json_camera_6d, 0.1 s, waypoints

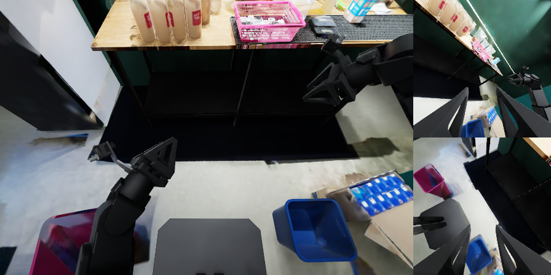R 281 -122 453, -51 16 85, 50 -75 44, 46. L -92 17 387, 42 -74 53, 61 -20 -76, 52. Base. Camera 508, 1 -50 -86
{"right": {"position": [0.281, -0.122, 0.453], "rotation": [-0.702, -0.647, -0.298, 0.500, -0.746, 0.440], "gripper": 0.046}, "left": {"position": [-0.092, 0.017, 0.387], "rotation": [-0.667, -0.646, -0.371, 0.615, -0.196, -0.764], "gripper": 0.052}, "base": [0.000, 0.000, 0.000]}

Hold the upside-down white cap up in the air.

{"right": {"position": [0.280, -0.122, 0.453], "rotation": [-0.701, -0.646, -0.302, 0.498, -0.747, 0.441], "gripper": 0.047}, "left": {"position": [-0.092, 0.017, 0.387], "rotation": [-0.672, -0.644, -0.367, 0.610, -0.198, -0.768], "gripper": 0.051}, "base": [0.017, -0.003, 0.003]}
